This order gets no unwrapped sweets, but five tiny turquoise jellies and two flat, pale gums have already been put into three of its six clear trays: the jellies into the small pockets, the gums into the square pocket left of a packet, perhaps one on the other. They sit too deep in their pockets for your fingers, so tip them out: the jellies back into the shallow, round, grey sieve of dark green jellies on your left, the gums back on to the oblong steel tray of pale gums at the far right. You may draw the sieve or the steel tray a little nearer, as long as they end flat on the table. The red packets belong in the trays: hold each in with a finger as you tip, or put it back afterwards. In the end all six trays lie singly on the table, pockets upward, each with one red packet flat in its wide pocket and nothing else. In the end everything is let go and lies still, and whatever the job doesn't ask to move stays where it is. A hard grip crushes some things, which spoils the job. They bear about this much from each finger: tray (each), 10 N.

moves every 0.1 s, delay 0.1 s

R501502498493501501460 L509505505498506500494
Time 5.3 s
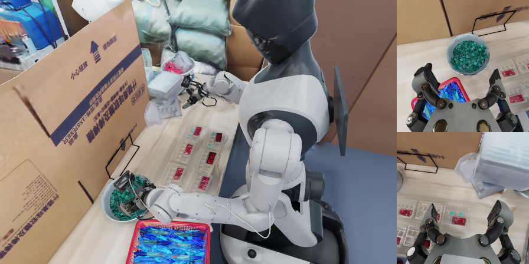C546 R482703503419557514517499599121e601701476 L439704362433559545554497584121e554697340

R502504497487502503460 L519511511497512500494
R505508497477504504460 L534521518494521499500
R507511495469504505460 L545527524492528499500e522488454
R507512496466506506460 L551533527491531499500e520483447
R508513495464506507471 L556538527489533499500
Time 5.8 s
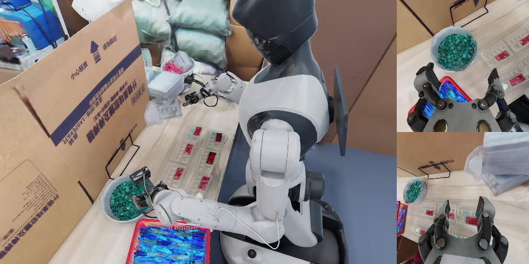C546 R483705500415552496519537591055e601702469 L454712371451563560580504560115e559694328

R508513494463506507486 L557538528490533498500
R508514496463506506500 L555537529491532498500e491469443
R508514494462506506500 L555540527490533498500e476462440
R508514495462506506500 L557543525489534498500
R507514495466505506500 L552540523490531498500
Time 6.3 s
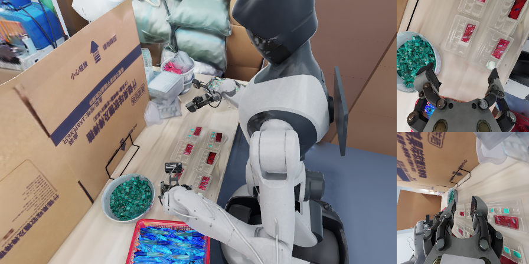C546 R487710497408531478516584551034e600701457 L479729384486573567599510510115e558683306

R506513495469505505500 L547536523492528499500e458481486
R504509496476504504500e505499496 L533526516494521500500e466487493
R502507497483502503500e509499502 L522518509495514500500
R503506497492500500500 L510508505498507500500
R501503499 L504502503e494497499
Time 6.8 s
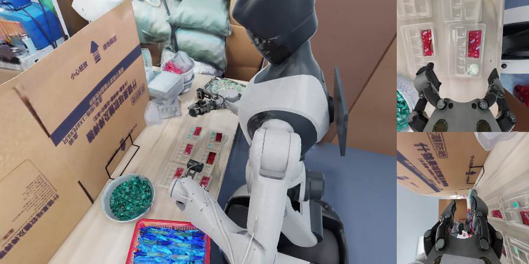C546 R489715495404509474509600502034e600701452 L500745394514582556594507466115e541675300

Le495496498
hold
hold
hold
L498507501500501499500
L497514503500503499500
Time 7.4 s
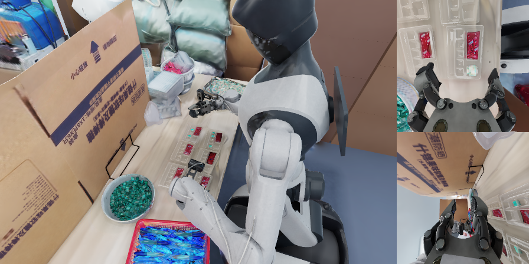C546 R489716495404509474509600501034e600701452 L500745394515582556593507464115e539675300

L498519503e486499504
L500521502e487497502
L500519498499501500495
L501516499499500500495
L500508501500500500495
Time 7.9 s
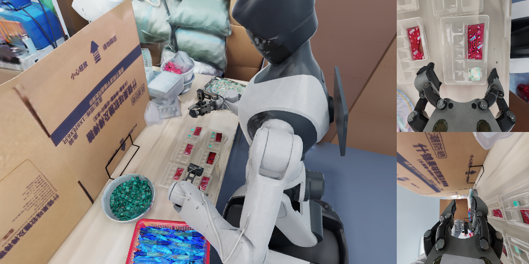C546 R489716495404509474509600501034e600701452 L499754394517582555592507462113e535675302

L501502502500500500495e493495498
L500500501500500500495e493495497
L501500499499501500495
L501500500
hold
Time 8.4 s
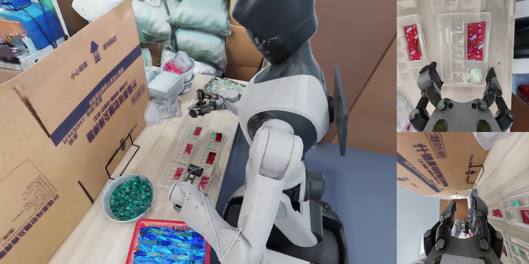C546 R489716495404509474509600501034e600701452 L499756395517582555593506463106e533674302

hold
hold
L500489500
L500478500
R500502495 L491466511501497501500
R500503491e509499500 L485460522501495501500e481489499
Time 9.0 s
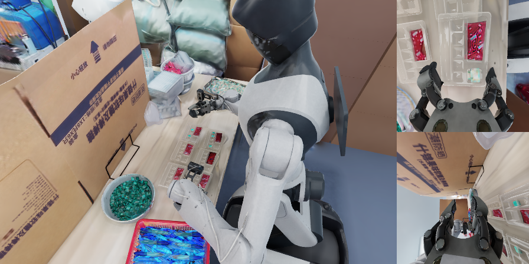C546 R489716495404509474509600501034e600701452 L499750395517582555593506463106e532674302

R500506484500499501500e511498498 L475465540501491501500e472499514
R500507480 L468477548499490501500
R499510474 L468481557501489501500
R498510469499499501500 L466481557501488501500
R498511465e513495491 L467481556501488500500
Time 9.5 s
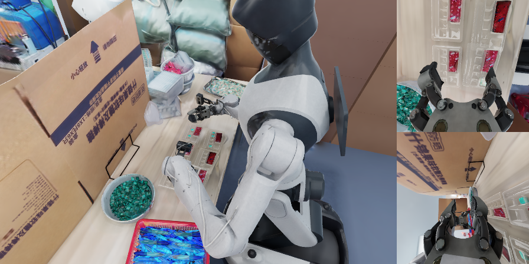C546 R488718486404508473507600502034e604699449 L486737417506582557598507481104e522677314

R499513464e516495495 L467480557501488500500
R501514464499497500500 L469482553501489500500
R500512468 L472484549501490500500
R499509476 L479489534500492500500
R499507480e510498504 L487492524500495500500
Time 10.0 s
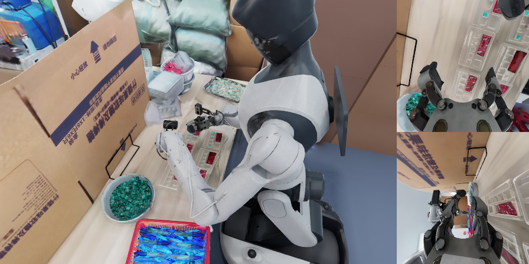C546 R487723470404506471506600501034e608697445 L471728443494582557600507501104e513682337

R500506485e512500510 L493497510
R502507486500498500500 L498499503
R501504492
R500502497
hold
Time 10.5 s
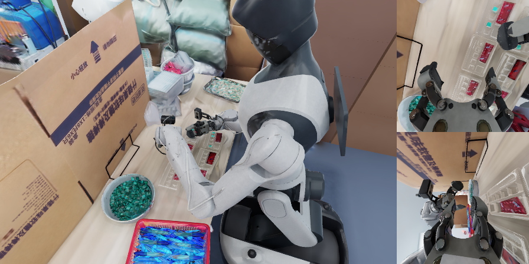C546 R487725464405505471506600501034e611697446 L469727448492582557600507504104e512682343

hold
hold
L505503492501502500512
L511505483501505500512
L520510468501508500508
L526512459502511500500
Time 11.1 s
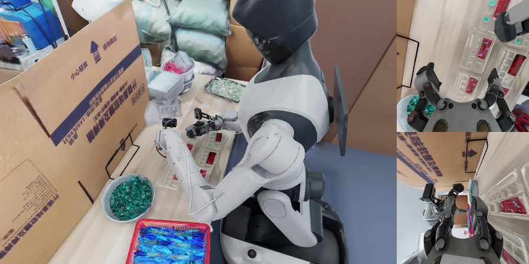C546 R487725464405505471506600500034e611697446 L472728443495581558600507499115e514682337

L530516450502513499500
L532516447502513499500
L533516445501513500500
L534517446501513500500
L531515450501512499500
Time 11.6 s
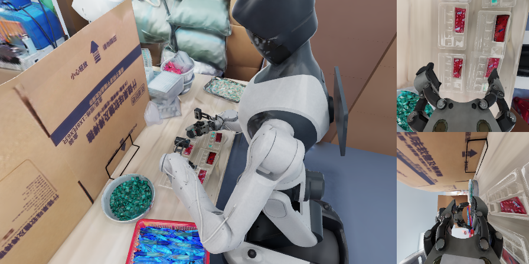C546 R487725464405505471506600500034e611697445 L487736418510579561597507475115e522677313

L529514454501511499500e509472465
L521510467501508500500e501473474
L516508475500506499500
L508502490500503500500
L503501496
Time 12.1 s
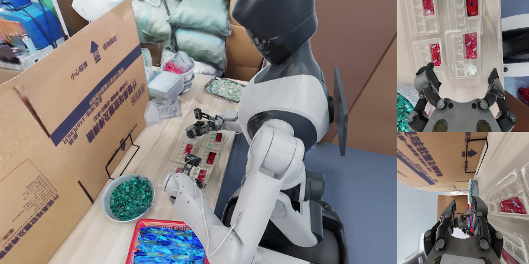C546 R487725464405505471506600500034e611697445 L497741401519577561592507462115e526667300

L502500500
hold
hold
L498510502503497500500
L495521504505493501500
L498526502503495501500
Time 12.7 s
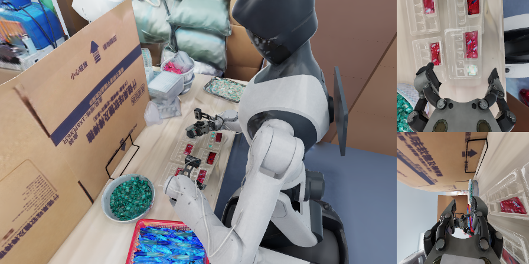C546 R487725464405505471506600500034e611697445 L497742400518576562592509463115e526667299

L503524502e497505506
L504516502e495500503
L505509500
L505506500
L504506500
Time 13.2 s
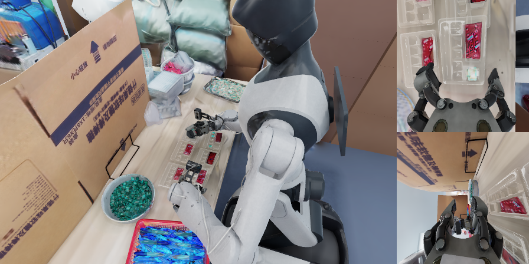C546 R487725464405505471506600500034e611697445 L498752401514575565594511467115e527669301

L503507500
L501506501
L501504501500499499495e495498501
L500501501500499499495e495497500
L499500499500500500495
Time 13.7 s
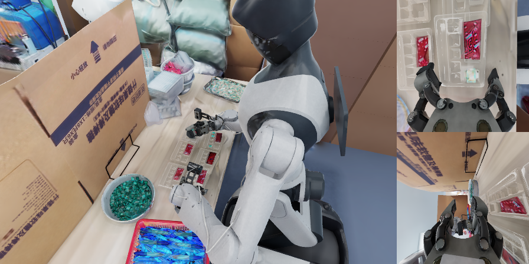C546 R487725464405505471506600501034e611697445 L499755401515575565594510468113e526669301

L499500499500500501495
L499500499500500500495
L501500500500500500495
L500500500500500500495
hold
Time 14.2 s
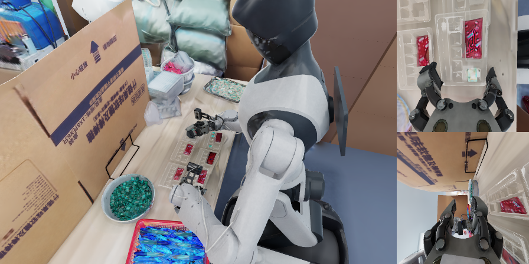C546 R487725464405505471506600501034e611697445 L499755401514575565594510468106e526669301

hold
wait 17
L500500500500500500506
L500500500500500500506
hold
hold
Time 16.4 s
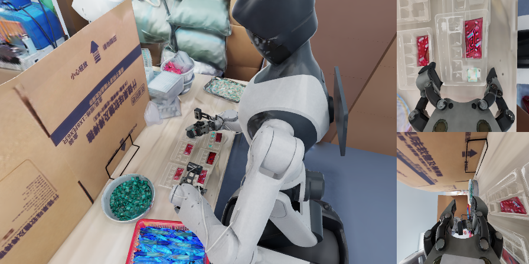C546 R487725464405505471506600501034e611697445 L499755401514575565594510468109e526669301

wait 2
L500502502502499500500
L500503504504498499500
L501503502502498499495
L501501501500499500495
L500500501500500500495
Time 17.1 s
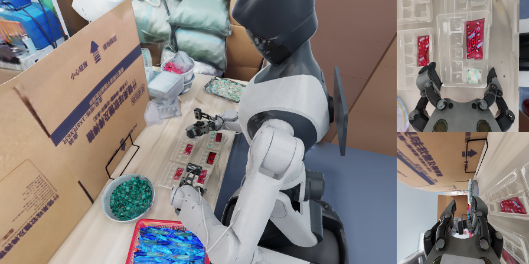C546 R487725464405505471506600501034e611697445 L499755401514573567595510470108e527669301

L500500501500500500495
L500500501500500500495
L500500501500500500508
hold
hold
